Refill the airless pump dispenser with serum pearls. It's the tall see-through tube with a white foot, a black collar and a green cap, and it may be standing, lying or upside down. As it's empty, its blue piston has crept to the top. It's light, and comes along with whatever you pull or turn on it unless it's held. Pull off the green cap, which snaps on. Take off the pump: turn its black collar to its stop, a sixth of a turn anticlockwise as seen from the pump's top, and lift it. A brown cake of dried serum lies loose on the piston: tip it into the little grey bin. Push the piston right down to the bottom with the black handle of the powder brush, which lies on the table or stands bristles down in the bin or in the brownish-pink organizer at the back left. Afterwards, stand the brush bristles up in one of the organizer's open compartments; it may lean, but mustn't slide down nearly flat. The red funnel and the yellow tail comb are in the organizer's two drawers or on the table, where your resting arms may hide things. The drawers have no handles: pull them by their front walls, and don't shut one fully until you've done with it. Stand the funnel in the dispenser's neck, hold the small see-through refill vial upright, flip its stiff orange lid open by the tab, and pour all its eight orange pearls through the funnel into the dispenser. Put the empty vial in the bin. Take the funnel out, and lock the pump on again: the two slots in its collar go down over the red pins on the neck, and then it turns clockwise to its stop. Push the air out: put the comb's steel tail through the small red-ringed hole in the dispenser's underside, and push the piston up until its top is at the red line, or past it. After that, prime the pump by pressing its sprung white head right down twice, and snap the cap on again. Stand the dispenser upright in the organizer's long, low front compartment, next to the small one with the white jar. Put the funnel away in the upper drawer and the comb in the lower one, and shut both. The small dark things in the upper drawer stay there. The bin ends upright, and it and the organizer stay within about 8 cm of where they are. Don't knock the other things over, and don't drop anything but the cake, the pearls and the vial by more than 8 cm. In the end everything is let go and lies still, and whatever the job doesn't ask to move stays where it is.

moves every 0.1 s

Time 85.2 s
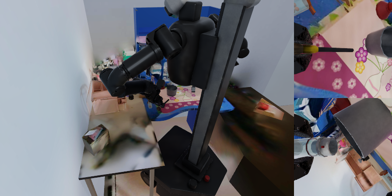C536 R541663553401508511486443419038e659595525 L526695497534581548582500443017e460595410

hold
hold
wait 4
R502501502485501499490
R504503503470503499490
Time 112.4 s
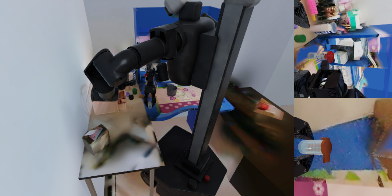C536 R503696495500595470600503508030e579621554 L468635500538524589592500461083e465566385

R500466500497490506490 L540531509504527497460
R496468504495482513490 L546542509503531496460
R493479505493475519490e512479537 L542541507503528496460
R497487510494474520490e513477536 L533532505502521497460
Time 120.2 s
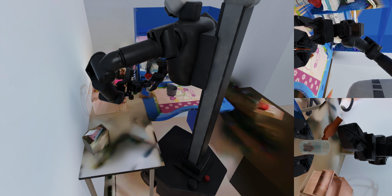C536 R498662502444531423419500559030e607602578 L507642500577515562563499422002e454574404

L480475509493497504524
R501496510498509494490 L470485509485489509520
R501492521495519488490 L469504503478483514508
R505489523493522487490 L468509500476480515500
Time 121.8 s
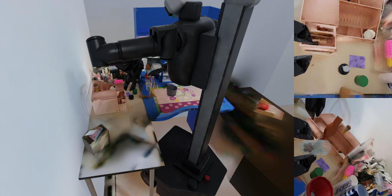C536 R499649536408539492519560578030e631592576 L461659497465590527592528528023e447563416

R497505507479511500490 L494505500497494505500
R496510504480509499490 L500502501
R495509505480508500490
R495508504479507500490
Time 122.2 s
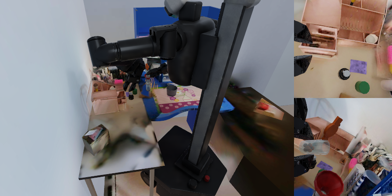C536 R496651538407537494528580553030e631596573 L461660497462589524590530530023e446564419

R496508505483507500490
R496505503486506500490
R499504500492502500490
hold
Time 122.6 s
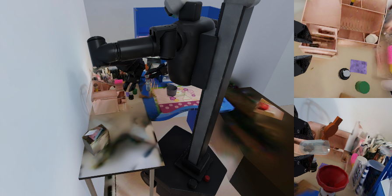C536 R495652540407535494530587538030e631598572 L461660497462589524590530530023e446564419

R501502498
R501502498
R501502498
R501501497
R501501497
R501501497
R501501497
R501501497
R501501498
hold
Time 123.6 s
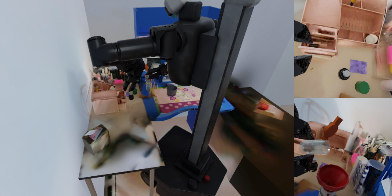C536 R495653540407535494530587539030e631598572 L461660497462589524590530530023e446564419

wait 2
R500501501494502500490
R499501503489504501490
R498500505488505502490
R498501506488505502490
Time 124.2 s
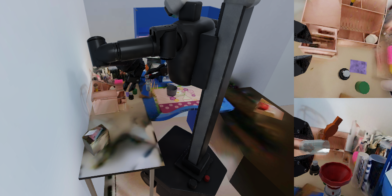C536 R495653541406533493530592523030e631598571 L461660497462589524590530531023e446564419

R499502506488505502490
R499501506488505501490
R498501506488504501490
R498500505489504502490
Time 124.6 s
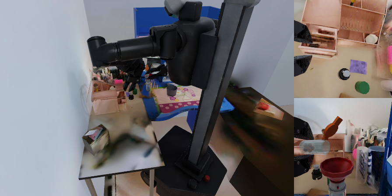C536 R494653542405530493529596504030e631599571 L461660497462589524590530531023e446564419

R499500505491503501490
R499500503493502501490
R499499505494502501490
R500501504494502501490
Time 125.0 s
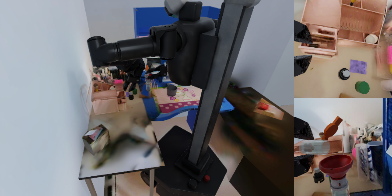C536 R494653544404527493528596492030e631599570 L461660497462589524590530531023e446564419

R500500503494502501490
R500500503494502500490
R499499503494502501490
R499498503493502501490
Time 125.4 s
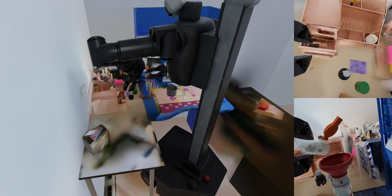C536 R494653544404526493527595482030e632599570 L461660497462589524590530531023e446564419

R500500503493502501490
R500499504494502501490
R500500504494502501490
R499498503494502501490
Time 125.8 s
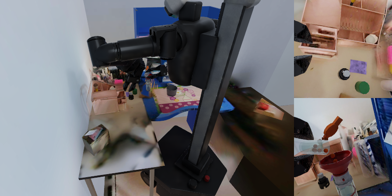C536 R493652545403524493525593472030e632599570 L461660497462589524590530531023e446564419

R500499503494502500490
R500498503494501501490
R500497503492502501490
R500498506490503501490e503502496
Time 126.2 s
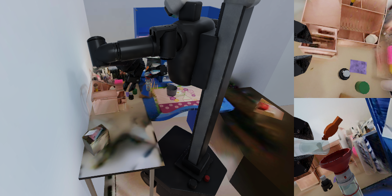C536 R493651546403522493523589461030e632598570 L461660497462589524590530531023e446564419

R500497504490502501490e503502495
R500499506490503501490
R500498506490503501490
R500498505490502501490
